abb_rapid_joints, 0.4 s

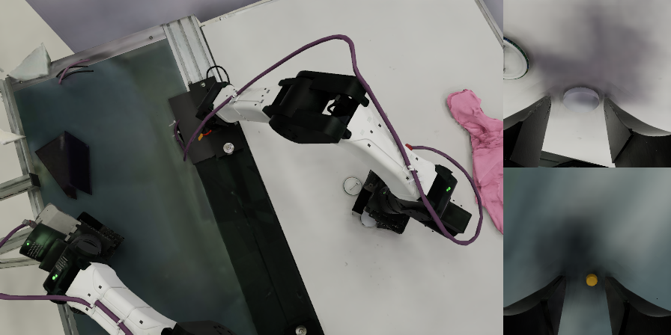R joints 130 140 119 -46 2 8, -340 107 13, -21 33 -92, 85 53 0, 42. L joints -52 131 103 -65 -3 -93, 244 -48 15, 3 7 -100, 66 -75 -3, 59. Camera -28 -3 814, 8 19 -98, 93 -37 0
T_ROB_R: MoveAbsJ [130.4,140.1,118.6,-45.6,2.4,7.5], vmax, fine, tool0;
T_ROB_R: g_MoveTo 42.2;
T_ROB_L: MoveAbsJ [-52.3,130.7,103.2,-64.6,-2.7,-92.9], vmax, fine, tool0;
T_ROB_L: g_MoveTo 58.7;

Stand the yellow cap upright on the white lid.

T_ROB_R: MoveAbsJ [130.1,140.2,118.3,-45.4,2.6,7.2], vmax, fine, tool0;
T_ROB_R: g_MoveTo 2.2;
T_ROB_L: MoveAbsJ [-52.3,130.0,102.1,-63.0,-2.8,-92.9], vmax, fine, tool0;
T_ROB_L: g_MoveTo 60.1;
